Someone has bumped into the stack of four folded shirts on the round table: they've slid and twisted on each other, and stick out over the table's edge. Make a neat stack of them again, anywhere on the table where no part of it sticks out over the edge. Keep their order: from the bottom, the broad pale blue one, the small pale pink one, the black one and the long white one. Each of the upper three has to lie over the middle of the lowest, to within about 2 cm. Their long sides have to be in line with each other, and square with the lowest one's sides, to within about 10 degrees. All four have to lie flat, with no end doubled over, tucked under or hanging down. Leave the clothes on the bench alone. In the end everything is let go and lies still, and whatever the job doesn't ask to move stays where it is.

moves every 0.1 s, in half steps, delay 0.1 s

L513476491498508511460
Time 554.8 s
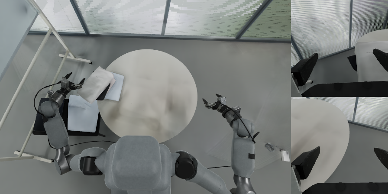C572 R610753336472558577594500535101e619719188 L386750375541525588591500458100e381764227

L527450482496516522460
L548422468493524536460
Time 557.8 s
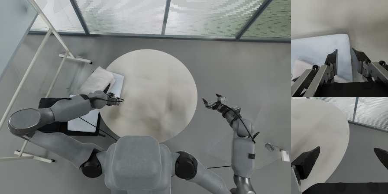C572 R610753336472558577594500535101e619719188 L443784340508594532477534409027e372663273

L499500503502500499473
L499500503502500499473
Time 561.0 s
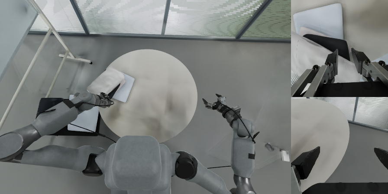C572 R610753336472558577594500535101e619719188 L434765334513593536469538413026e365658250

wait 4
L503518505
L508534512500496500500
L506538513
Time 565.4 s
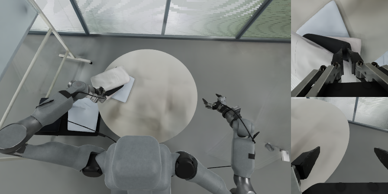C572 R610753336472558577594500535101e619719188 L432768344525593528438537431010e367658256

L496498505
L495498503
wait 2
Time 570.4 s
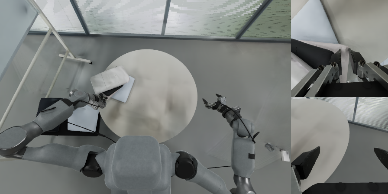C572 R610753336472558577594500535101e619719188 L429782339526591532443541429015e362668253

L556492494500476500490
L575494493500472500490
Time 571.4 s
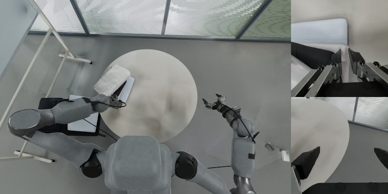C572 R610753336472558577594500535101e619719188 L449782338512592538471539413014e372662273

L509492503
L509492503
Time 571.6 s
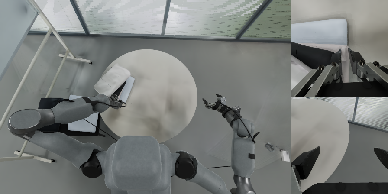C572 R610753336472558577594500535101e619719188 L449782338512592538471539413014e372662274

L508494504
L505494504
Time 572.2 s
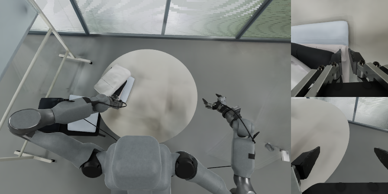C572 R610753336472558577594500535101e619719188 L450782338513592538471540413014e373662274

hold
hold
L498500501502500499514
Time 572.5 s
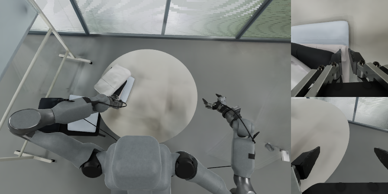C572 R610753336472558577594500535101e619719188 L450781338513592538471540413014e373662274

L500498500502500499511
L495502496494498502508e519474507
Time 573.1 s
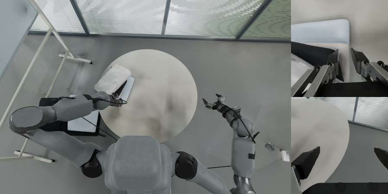C572 R610753336472558577594500535101e619719188 L450781339511593534470536412024e377657275

L497504495
L498504494
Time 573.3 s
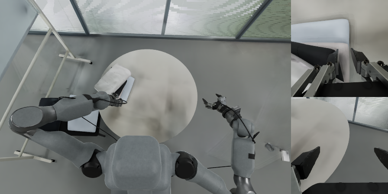C572 R610753336472558577594500535101e619719188 L449781339511593534470536412024e377657275

L498504494
L499504496
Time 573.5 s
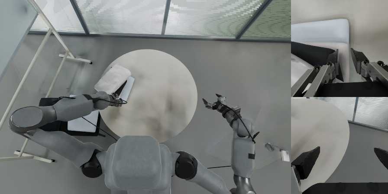C572 R610753336472558577594500535101e619719188 L449781339511593534470536412024e377657275

L498502497
hold
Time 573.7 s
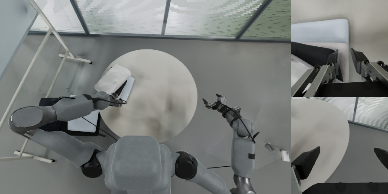C572 R610753336472558577594500535101e619719188 L449781338511593534470536411023e377657275

hold
hold
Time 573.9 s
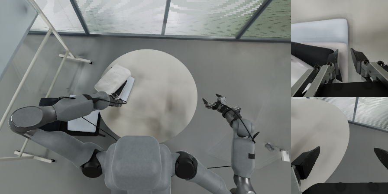C572 R610753336472558577594500535101e619719188 L449781338511594534470535411023e377657275

hold
hold
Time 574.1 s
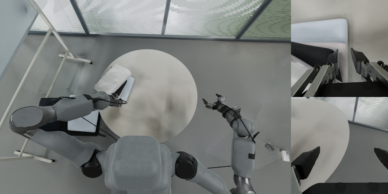C572 R610753336472558577594500535101e619719188 L449781338511593534471535411023e377657275

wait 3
L501502502500500500476
L501502502500500500476
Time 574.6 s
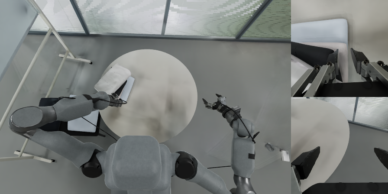C572 R610753336472558577594500535101e619719188 L449781338511593534470536411015e377657275

L503502501500500500485
L502502499500500500491e509488503
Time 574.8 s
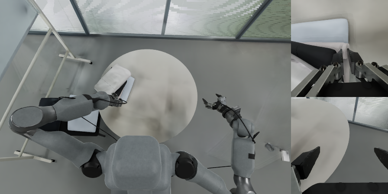C572 R610753336472558577594500535101e619719188 L449781339511593534471536411010e377657275

L502502499500500500491e509488503
L500502500500500500491
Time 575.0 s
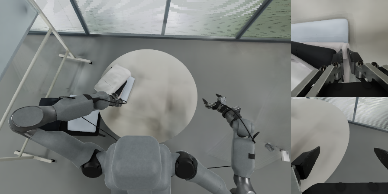C572 R610753336472558577594500535101e619719188 L449781339511593534471536411010e378656276

L501498497500508500491
L502494496500514500491
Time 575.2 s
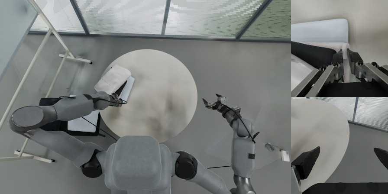C572 R610753336472558577594500535101e619719188 L449781338512593534468536412010e378655275

L502494496499516498491
L502496499500514500491
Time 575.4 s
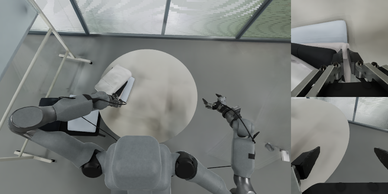C572 R610753336472558577594500535101e619719188 L450781338514594533463535414010e377655274

L498498501500508500491e511482498
Le512484499
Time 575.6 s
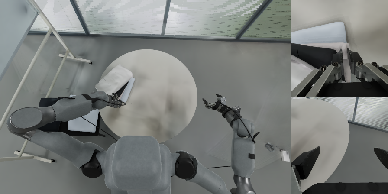C572 R610753336472558577594500535101e619719188 L450781337515594532461535415009e378654274

L499498503
L501498504
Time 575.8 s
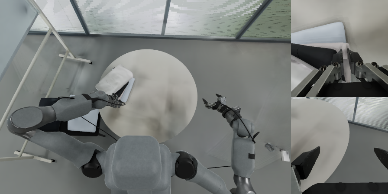C572 R610753336472558577594500535101e619719188 L450781337515594532460535415009e378653274

L501498504
L499498503
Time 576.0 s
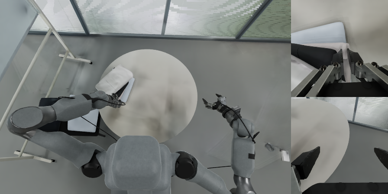C572 R610753336472558577594500535101e619719188 L450781337515594532460535415009e379653274

L499498503
hold
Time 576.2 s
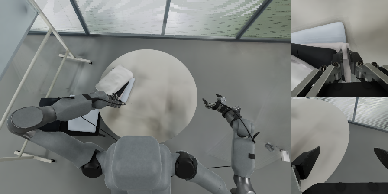C572 R610753336472558577594500535101e619719188 L450781337515594532460535415009e379653274

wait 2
L500498500502500499516
L500496500500500500516
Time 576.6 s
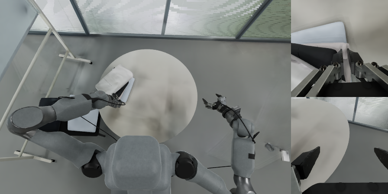C572 R610753336472558577594500535101e619719188 L450781338515593532460536416010e379653274

L497484495500500500514
L495470489500500500505
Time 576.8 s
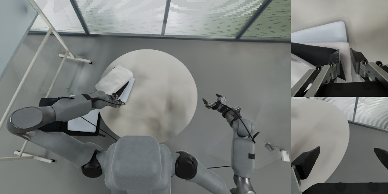C572 R610753336472558577594500535101e619719188 L450780338515593532460536416022e378652273

L486438483500508500500
L477414480498518501500
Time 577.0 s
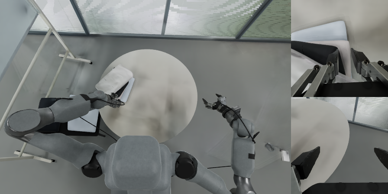C572 R610753336472558577594500535101e619719188 L449775335516594531458535416024e377650267

L444400499500524500500
L415400514502528499500
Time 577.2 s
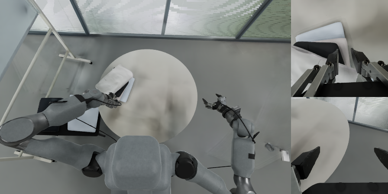C572 R610753336472558577594500535101e619719188 L445765334519594528449534421024e373650257

L388430537503524501500
L379458550501524502500
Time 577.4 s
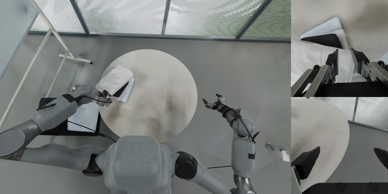C572 R610753336472558577594500535101e619719188 L435757337522594527441535427024e369652249

L402496544498518501500
L429518538500512500500e480536509
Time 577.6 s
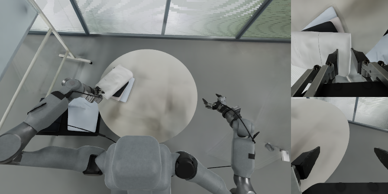C572 R610753336472558577594500535101e619719188 L424755341523594525435534432024e367655248

L467522515e487526509
L488510503
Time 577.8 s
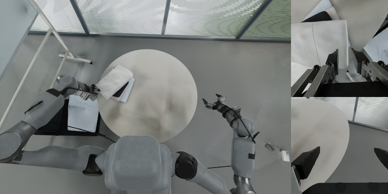C572 R610753336472558577594500535101e619719188 L420758343524594524433534434024e366657248

hold
hold
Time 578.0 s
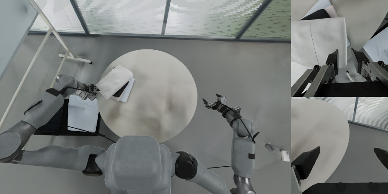C572 R610753336472558577594500535101e619719188 L420758343524594524433534434024e365658249

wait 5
L511518502
L520534508500498500500
L519536507
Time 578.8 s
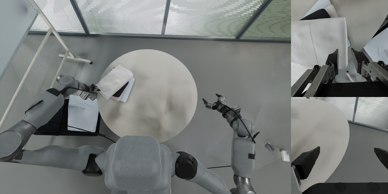C572 R610753336472558577594500535101e619719188 L421761344524594525434534433024e366658251

L511530505
L505516504
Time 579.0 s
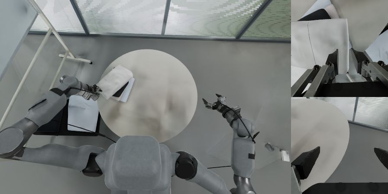C572 R610753336472558577594500535101e619719188 L423764345524594524434534433024e366658253

L503506501
hold
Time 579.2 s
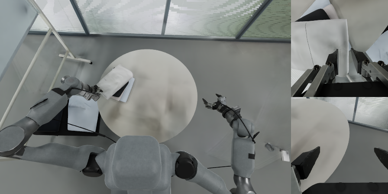C572 R610753336472558577594500535101e619719188 L423765345524594524434534433024e366658253

hold
L501498502500500500475
